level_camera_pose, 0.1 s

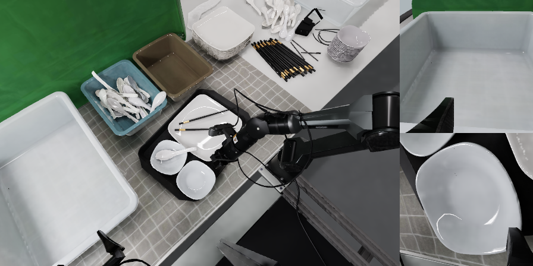R 62 696 204, -45 86 -23, 77 50 39, 22. L -283 581 -51, -68 18 71, 73 2 68, 100. Camera 774, 0 91 41, 100 0 0
R515674301455586477577550539022 L429645237432518571573502568100

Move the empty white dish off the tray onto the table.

R514676300456586476576550541021
